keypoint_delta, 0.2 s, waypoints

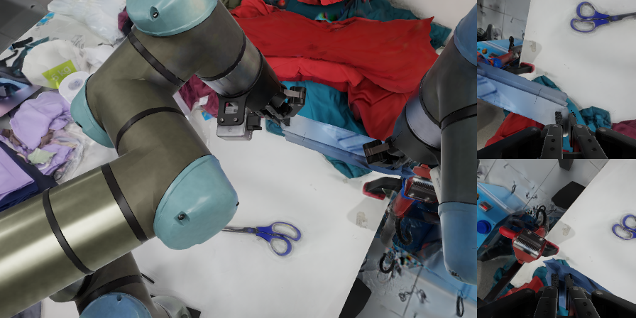R 177 455 235, 5 97 23, -99 8 -11, 9. L 8 460 334, 33 92 19, -93 29 24, 9. Camera 756, -13 86 49, 99 15 0

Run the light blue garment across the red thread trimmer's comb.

R510503499491501498507500500 L510501500508497498492502503
